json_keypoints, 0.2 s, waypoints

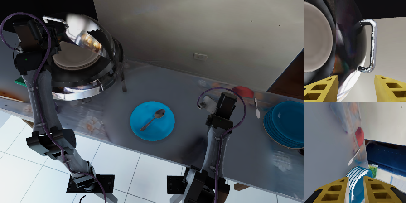R 295 -384 228, 67 -46 -58, 48 -33 81, 14. L 456 347 486, 95 14 -29, 29 -2 96, 40. Camera -166 -40 941, 56 -1 -83, 1 -100 2
{"right": {"points": [214.4, -328.5, 298.3, 286.6, -378.5, 214.8, 302.7, -389.5, 242.1]}, "left": {"points": [341.9, 329.8, 520.9, 464.5, 346.1, 515.3, 446.7, 347.6, 457.5]}}

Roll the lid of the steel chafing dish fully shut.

{"right": {"points": [214.2, -328.4, 298.2, 286.6, -378.5, 214.9, 302.4, -389.3, 241.7]}, "left": {"points": [381.0, 328.8, 528.3, 502.4, 351.2, 534.4, 490.7, 353.1, 476.8]}}
